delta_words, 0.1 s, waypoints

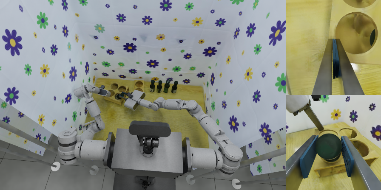R -165 1160 690, -79 33 51, 54 -1 84, 32. L -316 1220 737, 12 91 41, 96 0 -29, 0. Camera 1298, 0 86 51, 100 0 0

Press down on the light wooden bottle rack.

R right 8 up 53 near 2 tipnear 5 tipright 7 close 15 L left 2 down 1 near 1 tipnear 1
